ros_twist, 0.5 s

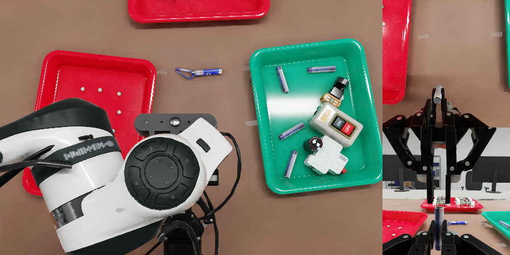R 308 15 109, 100 -1 0, -1 -100 0, 13. L 311 15 160, 0 0 -100, -1 -100 0, 20. Camera 307 -18 865, 14 2 -99, -2 -100 -2

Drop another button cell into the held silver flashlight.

right_twist: {linear: {x: 0.000, y: 0.000, z: 0.000}, angular: {x: 0.00, y: 0.00, z: 0.00}}
right_gripper: {position: 0.000}
left_twist: {linear: {x: 0.022, y: 0.203, z: -0.099}, angular: {x: 0.00, y: 0.00, z: 0.00}}
left_gripper: {position: 0.019}
